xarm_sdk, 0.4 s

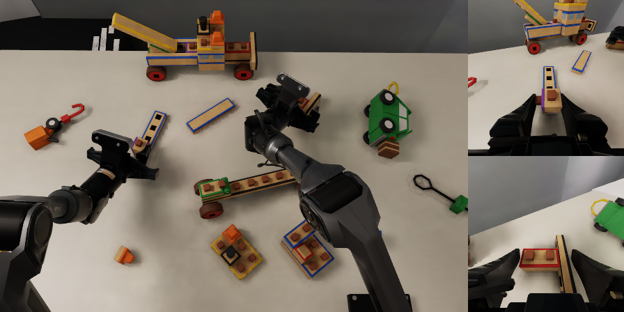R 561 -162 31, 69 -50 -52, -60 -80 -3, 94. L 428 220 33, 81 -28 -52, -33 -95 0, 43. Camera 9 5 865, 43 -1 -90, 0 -100 1
right.set_servo_cartesian([561.2, -162.4, 31.4, -176.3, -58.8, -40.3])
right.set_gripper_position(798)
left.set_servo_cartesian([428.3, 219.9, 33.5, 179.7, -58.8, -18.8])
left.set_gripper_position(362)

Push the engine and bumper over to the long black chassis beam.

right.set_servo_cartesian([569.8, -166.9, 26.5, -176.7, -59.1, -39.3])
right.set_gripper_position(784)
left.set_servo_cartesian([428.3, 219.7, 33.5, 179.8, -58.9, -19.0])
left.set_gripper_position(253)
